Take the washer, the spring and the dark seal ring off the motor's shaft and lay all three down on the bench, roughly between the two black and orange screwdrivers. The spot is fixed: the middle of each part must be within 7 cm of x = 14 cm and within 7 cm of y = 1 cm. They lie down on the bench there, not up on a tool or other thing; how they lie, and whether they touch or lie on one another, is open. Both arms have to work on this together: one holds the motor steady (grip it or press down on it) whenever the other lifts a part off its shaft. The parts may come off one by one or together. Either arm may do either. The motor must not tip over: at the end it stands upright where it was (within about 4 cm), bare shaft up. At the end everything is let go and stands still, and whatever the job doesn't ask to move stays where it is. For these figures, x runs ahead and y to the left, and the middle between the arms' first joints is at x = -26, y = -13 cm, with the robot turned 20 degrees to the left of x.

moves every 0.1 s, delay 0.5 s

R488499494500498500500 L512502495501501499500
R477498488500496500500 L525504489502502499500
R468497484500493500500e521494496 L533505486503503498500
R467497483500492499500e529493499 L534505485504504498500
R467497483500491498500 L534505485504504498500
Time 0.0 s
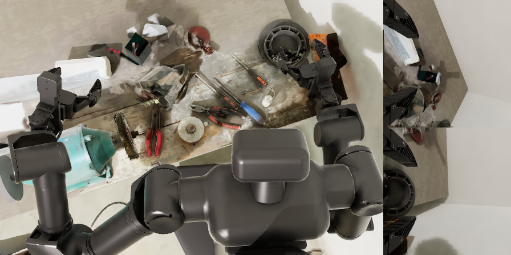C580 R583818378474530592597503526106e611807235 L421782339522558578596503471105e425774218

R477498488500494500500 L521504490502502499500
R478499488500493500500 L521503490503503499500
R472498485500491499500e521495506 L528503488504504498500e523502476
R466496483500489499500e523495509 L535506485504505497500
R477496489500492499500 L524505489502504498500
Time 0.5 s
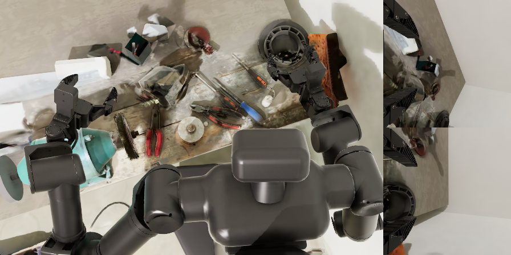C580 R569817371465530589593503536106e618805234 L436784332528553580594501466105e433779211

R477496489500492500500 L524506489502503498500
R472497485500490499500 L529506487504504498500
R467496482500488499500 L536507484504505496500
R478496488500492500500 L524506489502504497500
R480497488500492500500 L525505489502503498500e518484478
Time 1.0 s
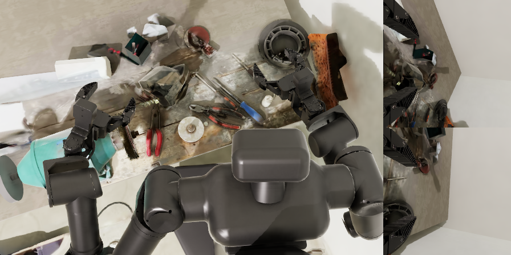C580 R557816364454531583588502548106e624803235 L448786327535547581592501460105e444782201

R475498484500490499500 L530505487503503498500e522477472
R471497481500488499500 L536509483503504497500
R480497487500492499500 L524507489501503498500
R482497486500492499500 L525508488e510473481
R477497482500489500500 L529509486501501499500e512462477
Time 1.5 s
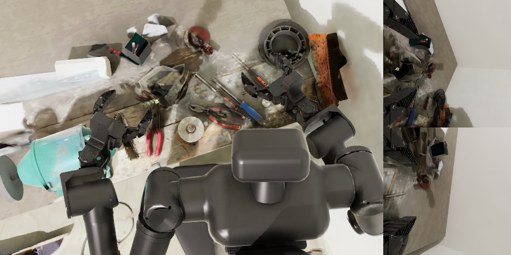C580 R545815358442532575579502561106e627803239 L461787322541540582589501455105e457780192

R474497479501488500500 L535513481
R483498486501492499500 L524510487
R483499484500492499500 L521512488e502470489
R479499479500490499500 L522518485e498463489
R475498474500488499500 L527526479
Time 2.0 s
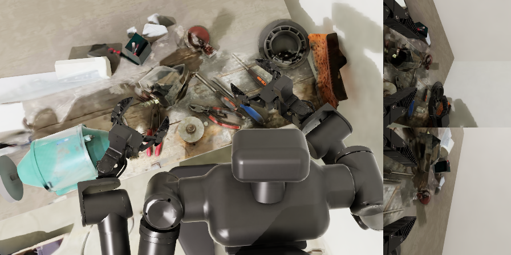C580 R534815349430533563567501574106e630802242 L475790316545536582587502451105e465768182

R484499483500492499500 L518518486
R484498482500492500500 L513520487e486482499
R481500476500490500500 L511527486e479483501
R477500471500489499500 L514536480
R485499481501493499500 L509524487
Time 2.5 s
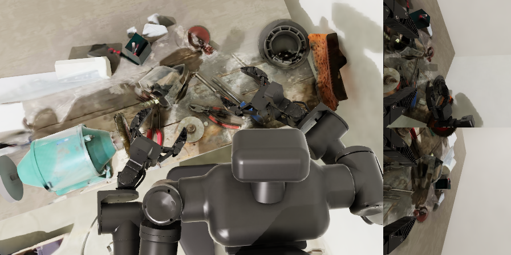C580 R523815339420535550553501585106e632802247 L487798309546536581587502450105e469754175

R486498479501493500500 L504524489e482499505
R484500473500491500500 L502529488e478503506
R480500468500490500500 L503538483
R487499479500494499500 L502525490
R489499480500495500500 L500522492
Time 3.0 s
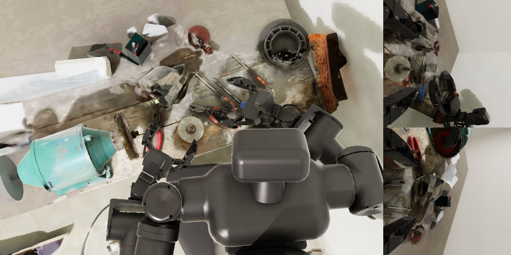C580 R515815328415536538541501591106e634802250 L492809303546536581587500451105e466748175

R489499479501495500500 L500522492e491510505
R489500478500495500500 L500525491e490510506
R491500482500496500500 L501520493
R495500489 L500512496
R496500491500498500500 L500509497
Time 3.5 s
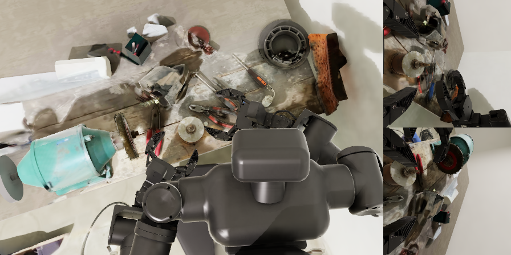C580 R508815317411536527530501596106e634802252 L492822298546535581587500451105e462751176

R496499491 L501509496
R497499491 L501510496
R497500492 L501508497
R498501493 L501507497
R498500493 L501506497e495503503
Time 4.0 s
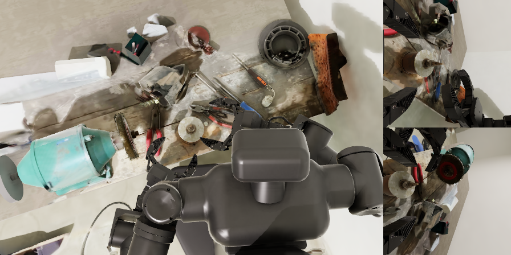C580 R505816309410536522524501597106e634802252 L492830295546536581587500451105e460754178

R498500493500499500500 L500506498e495503503
R498501493 L501506498
R498500495 L501505498
R499500497 L501502499
hold
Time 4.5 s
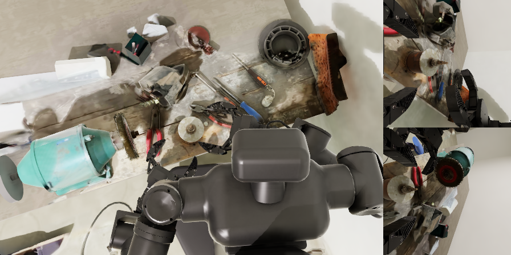C580 R503815306409536522524501597106e634802251 L492834294546536581587500451105e460756178

hold
hold
R496506501500500500460 L505506509
R492513503500500500460 L509512518
R490516504500501500460 L511514522
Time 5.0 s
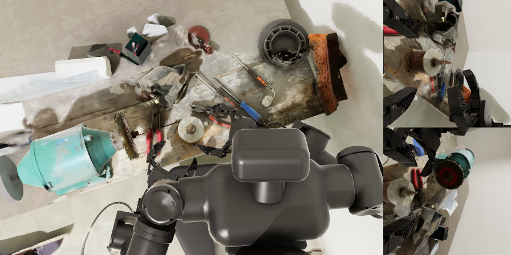C580 R503816304409536521523501597106e634802251 L492836293546536581587500451105e459758179

R491515505500501500461 L510513522
R494509502500500500477 L507508514
R496508503500500500487 L506505512
R495508502500500500495 L507507511
R496508502 L506505511
R496506502 L505505509
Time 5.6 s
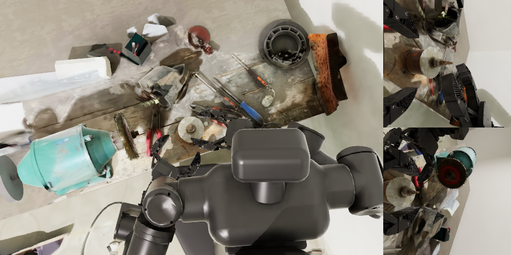C580 R500821305409536522524501597062e632803251 L495841301546536581587500451105e460765182

R496505502 L504504508
R496505502 L504504507
R497504501 L503503505
R498503501 L503503504
R498503501 L503503504
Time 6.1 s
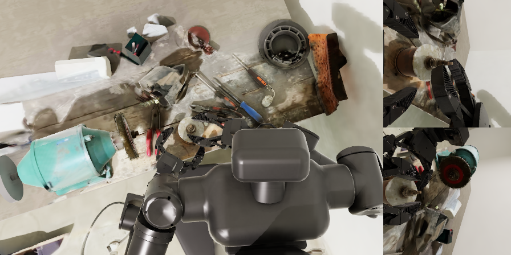C580 R498825306409537522524501597049e630804251 L498843306546536581587500451105e460772185

R497503502 L503503504
R497504502 L502503505
R498503502 L501503503
L501502501
hold
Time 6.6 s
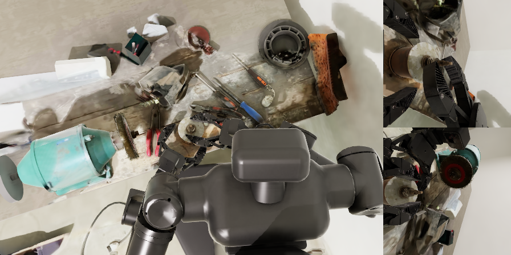C580 R497827306409537521523501597049e629804251 L500844309546535581587500451105e461775186

hold
hold
hold
hold
hold
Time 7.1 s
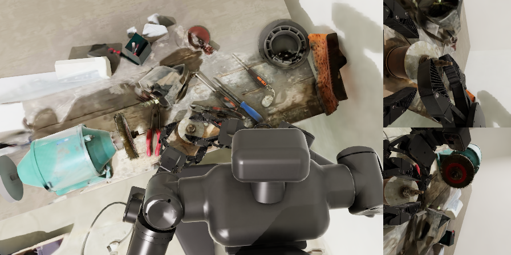C580 R496828307409537522524501597049e628805252 L501845310546536581587500451105e461776187

R500499500500500500463 L500500500500499500460
R500499500500500500463 L500500500500499500460
R500500500500500500471 L500500500500500500460
R500500500500500500488 L500500500500500500474
R500500500500500500488 L500500499500500500486
R500500500500500500488 L500500499500500500485
L500500499500500500485
R500495500
R501491501
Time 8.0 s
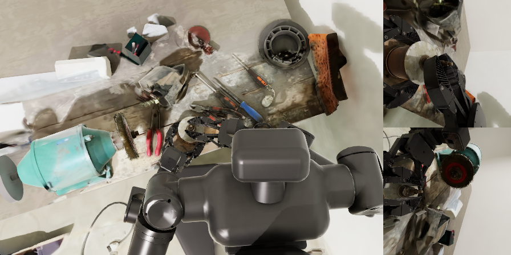C580 R496828307409537522524501597024e628805252 L500845310545536582587500452076e461776187

R500486501
R500485501
R500482501
R501481501
R500478501
R500477501 Le494499502
R501473503 Le494499502
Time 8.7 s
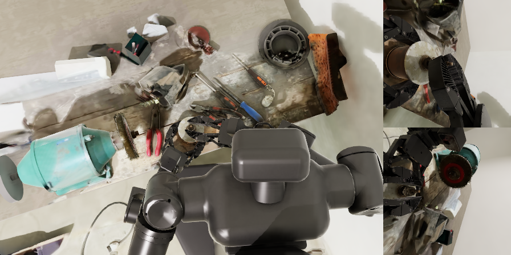C580 R496824307410537522523501597024e628805252 L500845310545535582588500452076e461776187

R502472505
R508478515501501501490
R513487524
R519499532501506499490
R521505535500509499490
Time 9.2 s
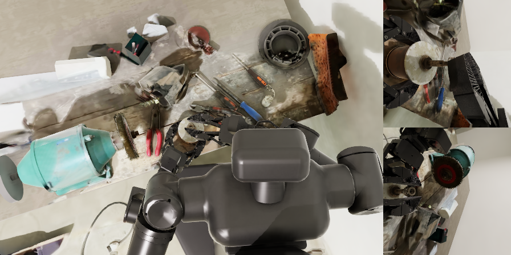C580 R496815307410537521523501597024e626806254 L500845310545536582587500452076e461776187

R515506522499507499490
R514509523500508499490
R516512526500511500490
R517514528499511500490
R517516526498512500490
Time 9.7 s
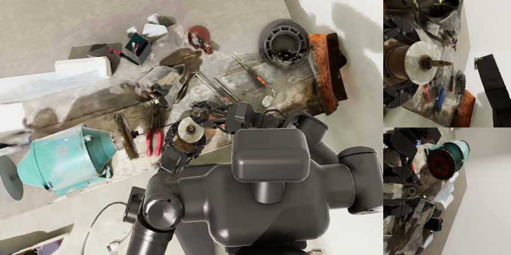C580 R502809318411536527529500596024e625806256 L500845310545536582588500452076e460776187

R518516529499514499490
R517517524499513499490
R516516524499513500490
R517519527499514500490
R517518526499513500490
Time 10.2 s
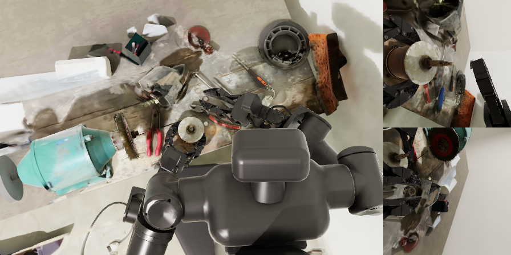C580 R509814331417536542545500589024e624806251 L500845310545536582588500452076e460776187

R517518525499511499490
R518518527499511499490
R519519529500512500490
R518520529500509500490
R518523526499506499490e503501512
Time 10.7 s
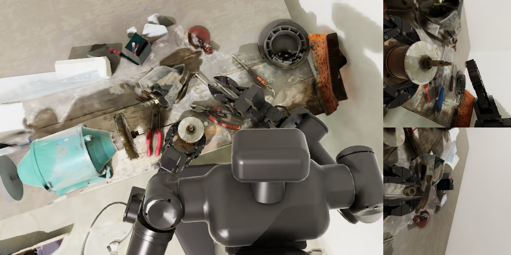C580 R517822344429537560565500576024e620807246 L500845310545536582588500452076e460776187

R514515520499504499490e507500514
R512517517
R509521514
R508519509
R505516505
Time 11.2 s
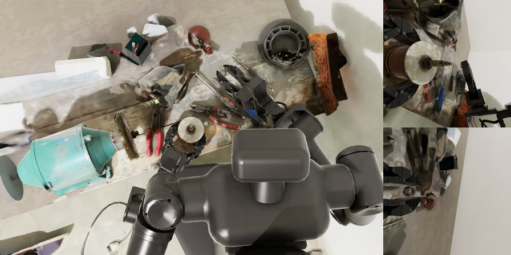C580 R525831358440538570576501565024e616808246 L500845310545536582588500452076e460776187

R503515504e507499506
R503516503e508498507
R502513501
R500511500
R500511499
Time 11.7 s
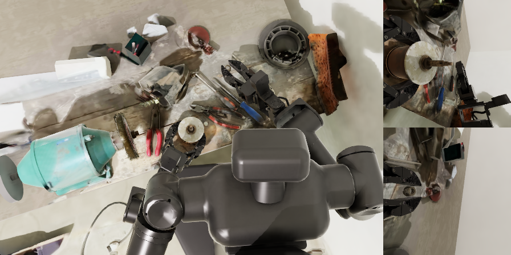C580 R528839363441538571577500563024e617809250 L500845310545536582588500452076e460776187

R500508500
R500506500
R500507500
R501510498e506499504
R502514497e506498505
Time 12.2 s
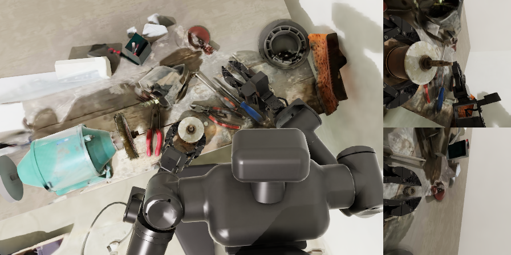C580 R529846364442539572578500563024e619808251 L500845310545536582588500452076e460776187

R503516497
R503517496497500498490
R504518495497500498490
R504517494497500498490
R505518494496500498490
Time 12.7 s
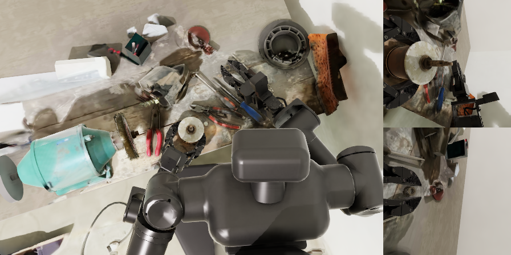C580 R528844365441535573577500563024e619808252 L500845310545536582588500452076e460776187

R505518494496500498490
R505518494496500498490
R505518494496500498490
R505518494496500498490
R505518494497501498514
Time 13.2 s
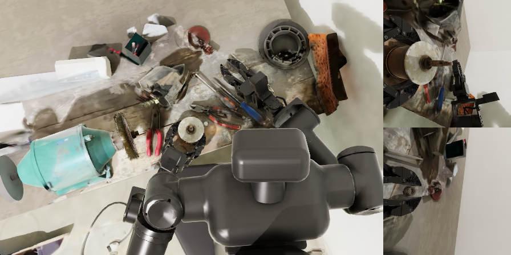C580 R528844366441534573577500563024e620808253 L500845310545536582588500452076e460776187

R505518494497501497510
R505518493496500497508
R504518492496500498500
R504507493496500498500
R504496493496500498500
R500477487498497499500
R495458484500495500500
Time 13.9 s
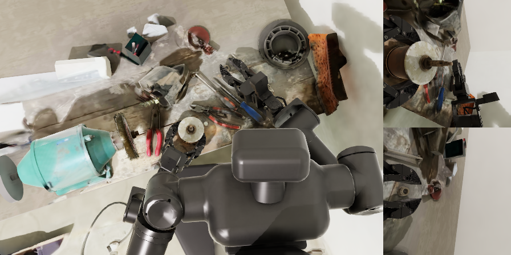C580 R528844366441534573578499563033e620808253 L500845310545536582588500452076e460776187

R491468475500492500500
R488481469501490501500
R487494463500488500500
R491496475499492500500
R492495477500491500500
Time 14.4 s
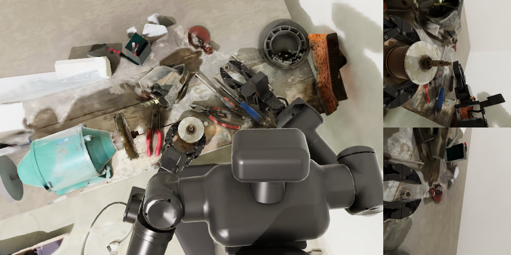C580 R528838361439539569575500566033e623807252 L500845310545536582588500452076e460776187

R489494470500488501500
R489495468500488500500
R488494467499487500500
R486493465500486500500
R489494471500488500500
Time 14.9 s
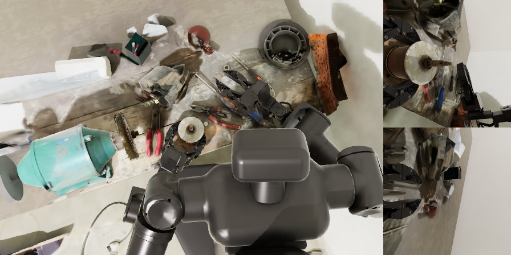C580 R522831348428538559563500577033e630804251 L500845310545536582588500452076e460776187

R488494470500488501500
R487494467500488501500
R487495467500488500500
R487496467501490500500
R487497466501491500500
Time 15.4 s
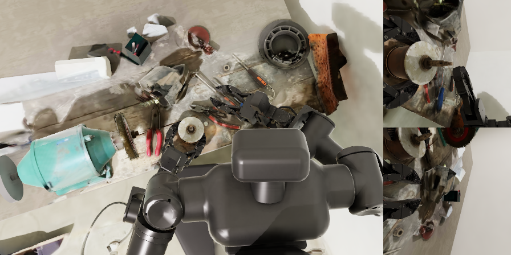C580 R516829332417538541544501590033e636801253 L500845310545536582588500452076e460776187

R490498473499494501500
R490499477
R489500476
R491500479
R489502486
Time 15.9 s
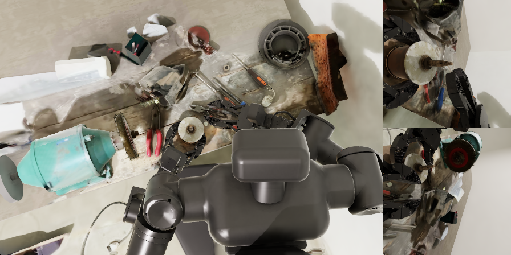C580 R510827316410537525527500596033e639799254 L500845310545536582588500452076e460776187

R486504492
R487504493
R490505498
R491505501
R492504501
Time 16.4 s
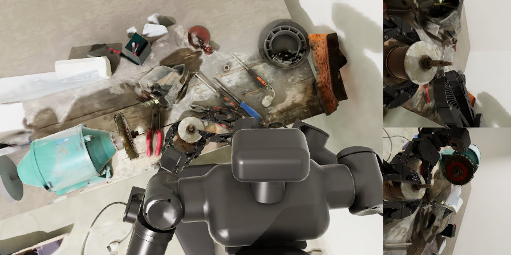C580 R505827307410536523525500597033e638799252 L500845310545536582588500452076e460776187

R494503501
R494504501
R494504502
R494504502
R496503501
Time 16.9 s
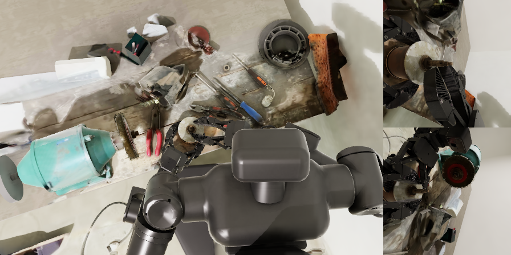C580 R500828306409536523525501597033e633802252 L500845310545536582588500452076e460776187

R498502500
hold
hold
hold
hold
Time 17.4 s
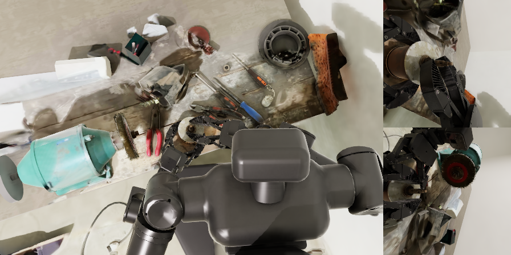C580 R497830307409536523524501597033e631804253 L500845310545536582588500452076e460776187

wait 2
R500502500500499500477
R500503500500499500477
R500502501501500500482
R500500500500500500488
R500501499500500500488
R500500500500500500488
R500500499
